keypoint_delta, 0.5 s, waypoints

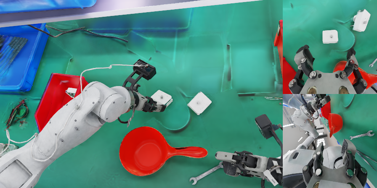R 4 714 132, -91 27 31, 25 96 -12, 60. L -205 767 356, 29 89 36, 79 0 -62, 111. Camera 857, -27 86 43, 96 30 0

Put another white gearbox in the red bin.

R500500500501504500499496501 L524568529493499508505499495
